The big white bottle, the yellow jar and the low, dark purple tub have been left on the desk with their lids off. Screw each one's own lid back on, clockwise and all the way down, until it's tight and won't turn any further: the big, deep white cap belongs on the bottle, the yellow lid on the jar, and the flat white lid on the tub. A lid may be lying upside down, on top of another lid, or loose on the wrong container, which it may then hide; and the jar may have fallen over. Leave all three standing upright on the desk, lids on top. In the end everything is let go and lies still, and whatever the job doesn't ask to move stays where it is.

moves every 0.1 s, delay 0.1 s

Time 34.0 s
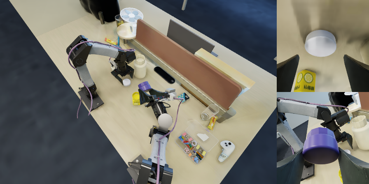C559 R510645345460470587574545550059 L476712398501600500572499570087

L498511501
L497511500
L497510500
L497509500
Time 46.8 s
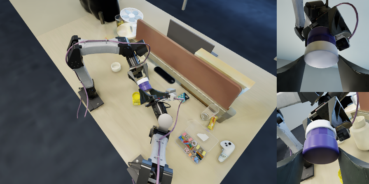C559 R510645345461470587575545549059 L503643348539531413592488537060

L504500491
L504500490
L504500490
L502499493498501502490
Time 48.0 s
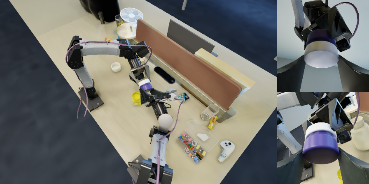C559 R511645345462470588575545548059 L505644347539529413592486537060

R495500500 L503503488
R494500500 L503504485
R494500500 L502504485
R492500499 L501504485507506490490
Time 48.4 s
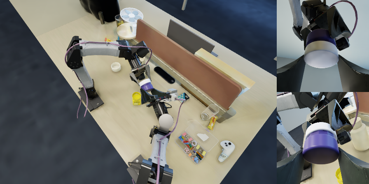C559 R512645345463470588576544547059 L506644347541527413591485538060

R492500499 L502504485513511476490
R492500500 L502504486519515464490
R493499500 L503502486522517456490
R493498500 L503501487525518451490
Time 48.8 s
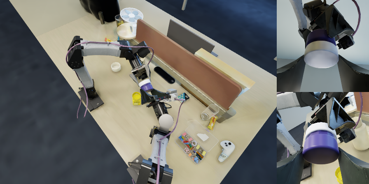C559 R512646345462470588576544548059 L506645347540526412589467531060

R493498500 L503501487525519449490
R494498501 L503500490524518450490
R495498501 L503499493523517450490
R495498501 L503498493524518448490
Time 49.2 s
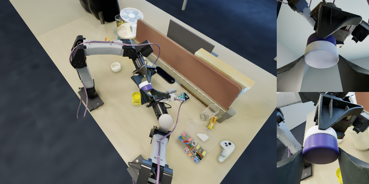C559 R511646345462470588576544548059 L506647346539528412568427507060

R495497501 L503498493524519448490
R495497501 L504498493524519447490
R496497501 L504498493523520447490
R496497501 L503498493523520447490
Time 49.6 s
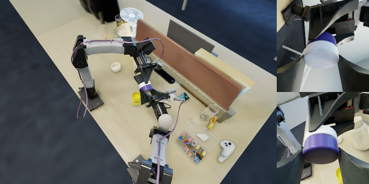C559 R511646345462470588576543548060 L508648347538529412530406482060

R496497501 L504497493523520446490
R496497501 L504497493523520446490
R496496501 L503496493523520446490
R496495501 L503495493524520445490
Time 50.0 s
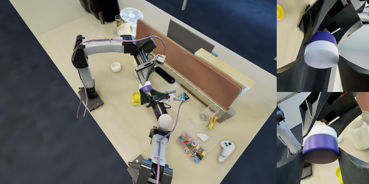C559 R511646345461471588576543548060 L509649347537529412485408463060

R497495501 L503494492525520443490
R498494501 L503493492525520442490
R498494501 L504493493525520441490
R498494501500499504490 L500500500500500500490
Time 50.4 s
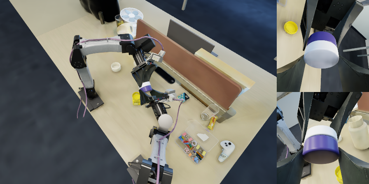C559 R510647345460471587577541549060 L510649348536530412445431454060

R498494501499499506490 L500500500500500500490
R499494501499499506490 L501500499499499503490
R500495502 L502501499
R500495502 L502501500
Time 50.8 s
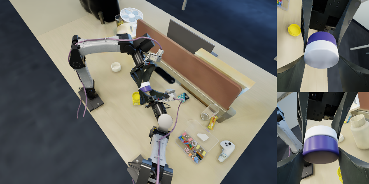C559 R510646345460471587575544549060 L510648347536531412441434453060

R500495502 L503501499502502495490
R500495502 L503501498503503491490
R500495502 L503501498505504488490
R500495501 L503501498506505485490
R500495501 L503501498508506482490
R500494501 L502501498509507480490
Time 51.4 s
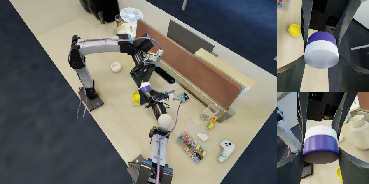C559 R510647345460471587576543549060 L510649348536530412440436453060

R500494501500499503490 L502500498510508478490
R499494501500499505490 L502500497511509476490
R499493501499499506490 L500500500500500500490
R500493500499499508490 L500500500500500500490
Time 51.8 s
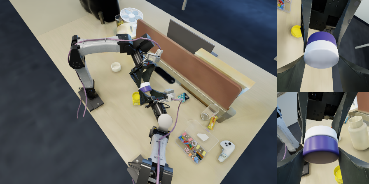C559 R510647345459472587578539549060 L510649348536531412436440453060

R500492500499499508490
R500493501499499505490 L501500500501501497490
R501493501500500504490 L501500500501501496490
R501493501500500504490 L501500500502501496490
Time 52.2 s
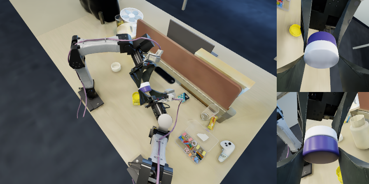C559 R510647345459472587576542550060 L510649348536531412438437453060

R501493501500500504490 L501500500501501498490
R501493501500500504490 L501500500499499502490
R501493501501500503490 L501500500498499504490
R501493501 L501500500498499503490
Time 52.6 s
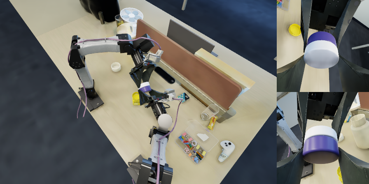C559 R509647345459472587575544550060 L509649348536531412440436453060

R502493501
R502493501
R502494501
R502493502
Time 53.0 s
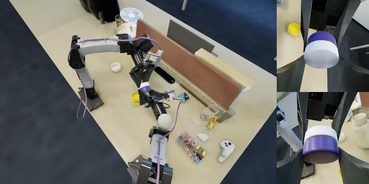C559 R509647345459471587574545550060 L509649347536531412441434453060

R502494502
R502494502
R502494501
R502494501
R502494501502502500529
R502494502502502500529
R503494501502502500525
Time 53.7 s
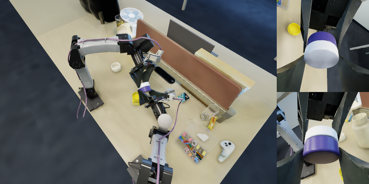C559 R508647345459471586573546550074 L510649348536531412442434452060

R507494502502503500500 L498497498
R508493502502503500500 L497494498
R508494502502503499500 L497494498
R508494502502504499500 L497494498
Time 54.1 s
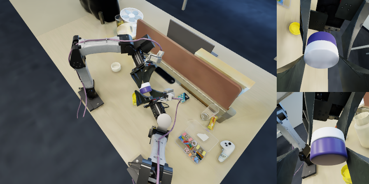C559 R507647344457471586573546551087 L510651348537532413443434452060

R511495498502504499500 L495493503
R513497493502504500500 L493491508
R517502485501504500500 L491487516
R521508477499505500500 L492481522499502494490
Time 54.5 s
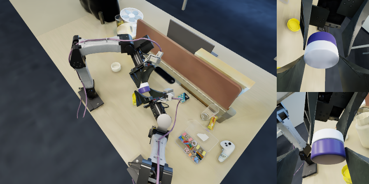C559 R507646344457471585572545552087 L508652349535534413448430452060

R523518483491507502500 L494478527501501492490
R523524492484508504500 L494477529502501491490
R522526501480510505500 L501487523504497496490
R522524505481511503500 L508497517507494500490
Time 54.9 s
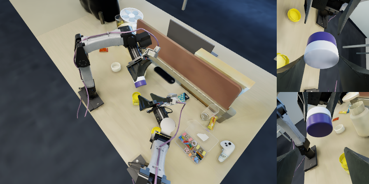C559 R512653339460482590571556542087 L503650358535537414455426450060

R523516507483512500500 L511504509508490508490
R525507509486513498500 L513507507507486514490
R525503507487514496500 L514508505506483517490
R524505506486514496500 L514509501504482519490
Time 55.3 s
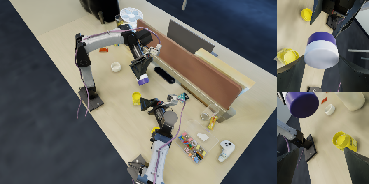C559 R514665339466508594568571519087 L508653363541546422465429439060

R525506504485514495500 L515510499503480520490
R524506503485514495500 L515512499503479521490
R523506500484514494500 L515515499503479522490
R523508499484514494500 L516516500504479522490
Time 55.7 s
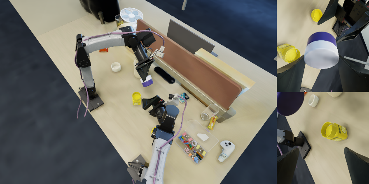C559 R517671338473528592567574498087 L511656364545557431486429432060

R525509497483514494500 L517515500506479519490
R525510495482513495500 L518512501507479517490
R525513493481513495500 L516512500508479515490
R524514490481512495500 L515514500509479515490
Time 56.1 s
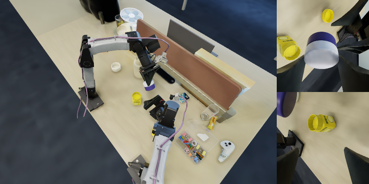C559 R519677334482552583565570470087 L514665363541573445520434428060

R523513487480512495500 L513518500510478514490
R522512486480511495500 L513519500510477513490
R522511485480511495500 L513520500510476512490
R522511483480511496500 L511523500509476514490
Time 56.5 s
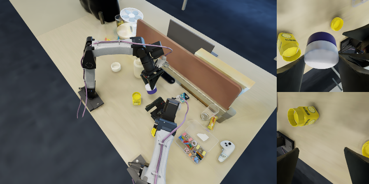C559 R522683327487572568561560448087 L517672362538583460544446428060

R521511482479511496500 L513526500508476515490
R521510482479511496500 L515525500508476515490
R521509482479511496500 L519519500508476514490
R521509481478511497500 L524513500508476512490
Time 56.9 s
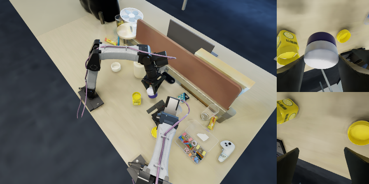C559 R523687319490587548556545430087 L519683360528592474568462437060

R522509480478511497500 L526512500508476512490
R522509480478511496500 L526515500508477512490
R522510480478511496500 L525520500509477512490
R522511480478511496500 L524524499509478512490
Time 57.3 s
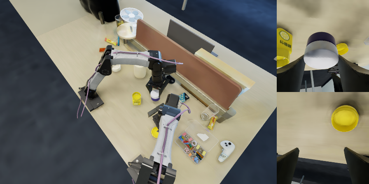C559 R525690312491597524550525417087 L524689359514598486585480451060

R522517484481510495500 L520529500509480511490
R520520487485508495500 L517531500508483508490
R518519489488506495500 L512527501507486506490
R516518490492505496500 L508520501505491503490
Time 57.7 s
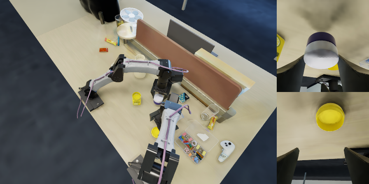C559 R527695308493599507545509411087 L529701357501600494594497467060

R514518491494504496500 L506514501504495500490
R512518491495503497500 L504510501503497499490
R510517490495503497500 L500510500503499500490
R510513489495502498500 L498509500
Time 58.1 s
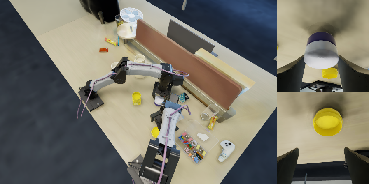C559 R528699308494600505544507410087 L531707357500600496596499473060

R510510489495502498500 L499507500
R510509490495502498500 L498505500
R510508490495502497500 L499503500
R509508490495502497500 L499502499
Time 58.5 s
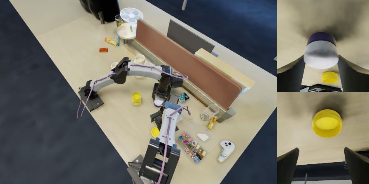C559 R528699308494600505543507410087 L531711358499600497596500473060

R509508490495502497500 L498505500
R509508490495502498500 L498504500
R509508490495502498500 L498504500
R509508490496502498500 L499504500
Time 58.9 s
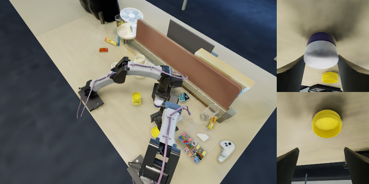C559 R528700308494600504543506410087 L531711357500600496596499473060

R509508490496502498500 L499504500
R509507490496502498500 L499504500
R509506491496502498500 L499504500
R509506491496502498500 L499504500
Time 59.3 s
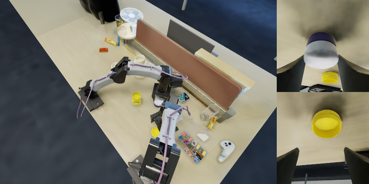C559 R528700307494600504543506410087 L531711357500600497596499473060

R509507491496502498500 L498504500
R509506491496502498500 L499504500
R509506491496502498500 L499504500
R509507491496502498500 L499504500
R509507491496502498500 L499504500
R509506491496502498500 L499504500
R509506491496502498500 L499504500
R509506491496502498500 L499504500
R509506491496502498500 L499504500
R509506491496502498500 L499504500
R508506492496501498500 L499504500
R505505494497500498500 L499504500
R503503496 L499504500
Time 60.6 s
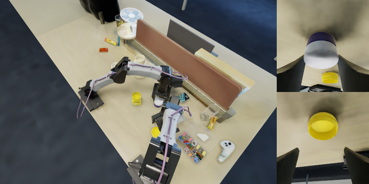C559 R530701306495600502541504409087 L531711357500600497596499473060

R502502497 L499504500
R502501498 L499504500
R501501498 L499504500
R501501499 L499504500
R501501499 L499504500
L499504500502500501528
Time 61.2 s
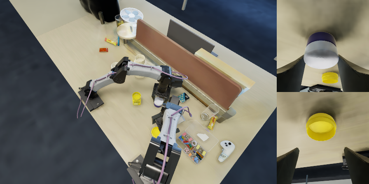C559 R530701306496600501541503409087 L531711357500600497596499473060

L498504500502500501528
L499504500502500501524
L498502501
hold
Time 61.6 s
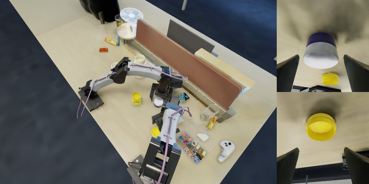C559 R530701306496600501541502409087 L531712357500600498596500473087

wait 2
R501509501
R501517503
R500522500
R499520498
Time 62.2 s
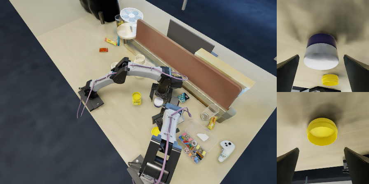C559 R531705306497600502542503409087 L531712358499600499596500473087

R499516498
R499512499 L501498500
R499510499 L501498500
R499509500 L502498499
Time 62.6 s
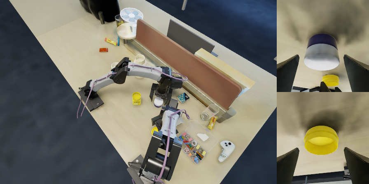C559 R531711306497600501542502409087 L530713358499600499596501473087

R500508500 L502498500
R500507500 L502498500
R499507500 L502497500
R499507500 L502497500
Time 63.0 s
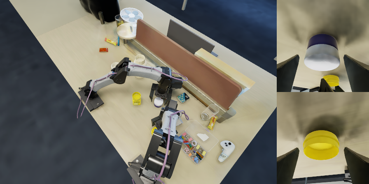C559 R531713306497600501542502409087 L530713357499600499596501473087

R499505499 L502497500
R499502499 L502497500
L502497500
L502497500
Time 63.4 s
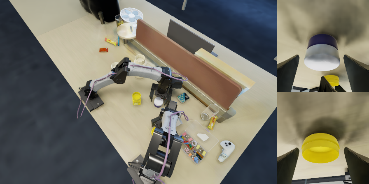C559 R530715306496600501542502409087 L530713357499600499596501473087

L502497500
L502497500
L502497500
L502497500
L502497500
L502497500
L502497500
L501498500
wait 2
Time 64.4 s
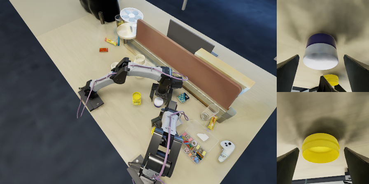C559 R530715306496600501542502409087 L531712357500600499596500473087

hold
R500500501500500500460
R500500501500500500460
R500500501500501500460
R501500501500501500460
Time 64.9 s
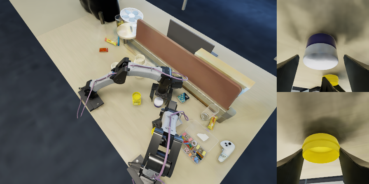C559 R530715306496600501542502409064 L531712357500600499596500473087

R501500501500500500460
R500500501500500500460
R500494501 L500494500
R500489501 L499489500
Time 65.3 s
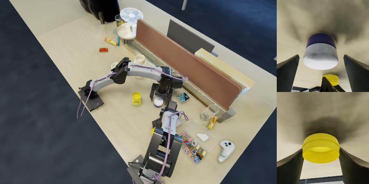C559 R530715306496600501542502409064 L531712357499600499596500473087

R501479502 L502478500
R502468505 L504472500
R500463516512497499490 L505467499498500496500
R496462525521494499490 L502468498496500496500
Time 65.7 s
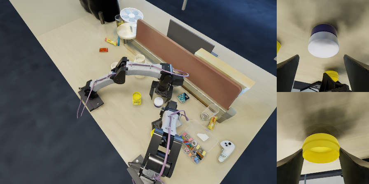C559 R529712303495600496542499409064 L530704357499600499596500473087

R490469526524491501490 L497466497490499494500
R485478525525489503490 L496458494484499489500
R484488514517490504490 L494461495485499490500
R481490510515489505490 L489456495482500487500
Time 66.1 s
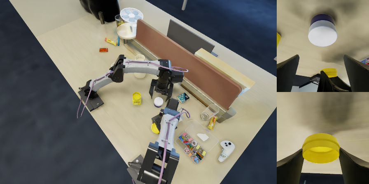C559 R529705310497598519547518414064 L529697356504600492597495475087

R480489514518488505490 L486459493480501485500
R477483517523486504490 L477464491477502485500
R475479516524485505490 L475464490476502483500
R473474516523484505490 L474466489476503483500
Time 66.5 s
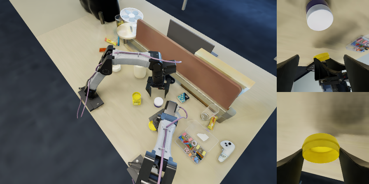C559 R525703315492593537554535424064 L526689355520595476595475480087

R473471516523484505490 L474469488476504483500
R472467516523484505490 L475472487476504483500
R472465514524484505490 L476474487475504483500
R472464514524483505490 L477474487475504482500
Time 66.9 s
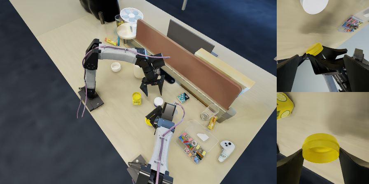C559 R520697320485583554561551439064 L521683354536584460589456486087

R471465513523483505490 L477474487475504483500
R471466512523483505490 L475475486475503484500
R471466510523483505490 L475475485474503484500
R471466508523483505490 L470474486473504485500
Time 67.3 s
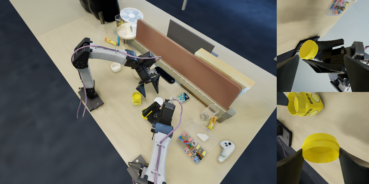C559 R514687328474563573566567466064 L517679351553562443575434497087

R471467507522482505490 L466474487473505487500
R471467505521482504490 L459471490474505488500
R472468503520483504490 L453469492475506488500
R477475499515486503490 L461474494480506493500
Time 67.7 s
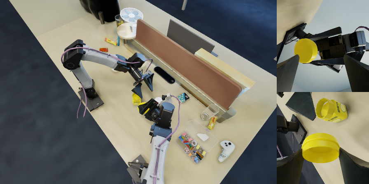C559 R509678333462543582568573493064 L510673348563536431559420513087

R479477497513487503490 L460475496484506494500
R480477497513488503490 L458477499486506493500
R479474498514487503490 L452474501487506490500
R482480496509490504490 L463480499490506494500
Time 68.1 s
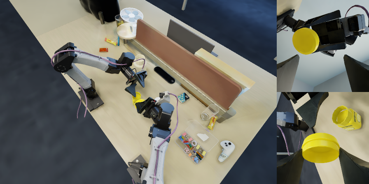C559 R505672335454529584567573511064 L500665347565518427549416523087

R482479495510489503490 L461485496492507495500
R481478494511489503490 L459488495494506493500
R481476494512489503490 L457488495495506491500
R483482493508490503490 L465491495495506494500
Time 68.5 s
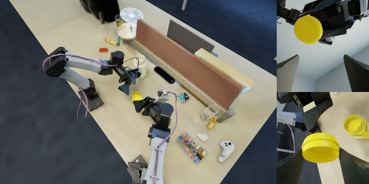C559 R501666336447518583565571526064 L489660347565506424540412527087

R483481491508491502490 L477496490496505498500
R483480490509491502490 L485500486497505500500
R484480490510491501490 L489499485498504498500
R487484491507493502490 L492500488499502498500
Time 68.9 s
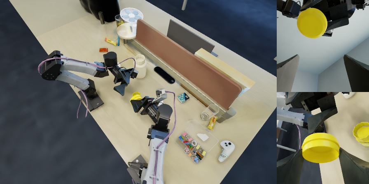C559 R498660336442509581563569537064 L483657344562500422535411528087

R488487491505494502490 L497502491
R488488491505494501490 L500502492
R489487490505494501490 L502503492
R490487491505495500490 L503503493
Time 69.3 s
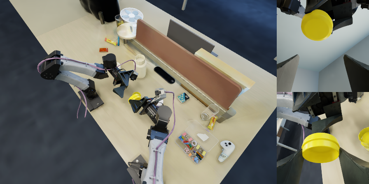C559 R497658335440503580561567543064 L483656341561499421535411528087

R491490492503495501490 L504503494
R492492493502496500490 L505503494
R493494493501496501490 L503502496
R493494494502497500490 L501501498
